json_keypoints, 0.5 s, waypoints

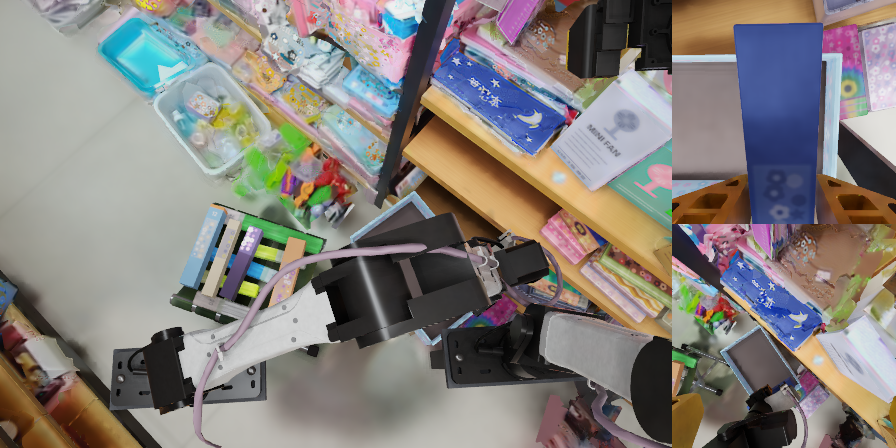R 273 -279 308, 45 -2 -89, -2 -100 1, 94. L 133 -224 -173, 14 -21 -97, -84 -55 0, 30. Camera -2 27 704, 28 -2 -96, -6 -100 0
{"right": {"points": [218.5, -276.9, 414.8, 274.3, -222.2, 307.4, 271.5, -336.1, 308.4]}, "left": {"points": [116.5, -199.3, -57.2, 112.2, -238.0, -173.4, 153.7, -210.8, -173.4]}}

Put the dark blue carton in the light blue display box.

{"right": {"points": [218.4, -276.8, 414.9, 274.3, -222.1, 307.5, 271.6, -336.1, 308.6]}, "left": {"points": [117.0, -199.0, -71.3, 114.8, -236.6, -187.4, 152.4, -211.9, -187.4]}}
